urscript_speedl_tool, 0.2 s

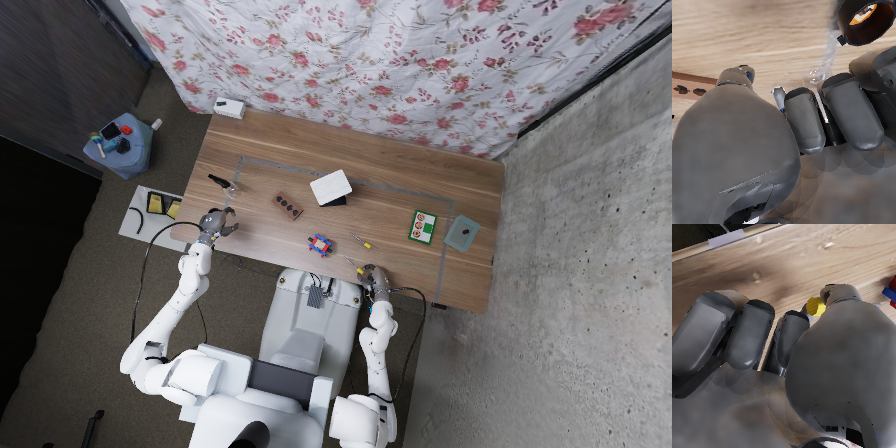R 106 1253 42, -63 75 19, -69 -43 -58, 13, tips -24 -158 231, -23 -179 231, 0 -139 141, 17 -145 132, 34 -150 121. L -425 1180 255, 23 96 13, -41 -2 91, 30, tips -41 149 234, -41 189 234, -8 139 139, 10 147 132, 30 150 125. Camera 1305, 0 98 20, 100 0 0

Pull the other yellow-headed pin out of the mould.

speedl(in_tool([0.031, -0.046, -0.057, 0.34, -0.03, -0.08]), a=5) # right
rq_move(255) # right
set_thumb([0.000, 0.000, 0.000]) # right
set_index([0.000, 0.000, 0.000]) # right
set_middle([0.000, 0.000, 0.000]) # right
set_ring([0.000, 0.000, 0.000]) # right
set_little([0.000, 0.000, 0.000]) # right
speedl(in_tool([-0.108, -0.101, 0.020, 0.04, 0.10, 0.30]), a=5) # left
rq_move(198) # left
set_thumb([0.009, 0.018, -0.006]) # left
set_index([0.008, -0.022, -0.006]) # left
set_middle([0.000, 0.000, 0.000]) # left
set_ring([0.000, 0.000, 0.000]) # left
set_little([0.000, 0.000, 0.000]) # left
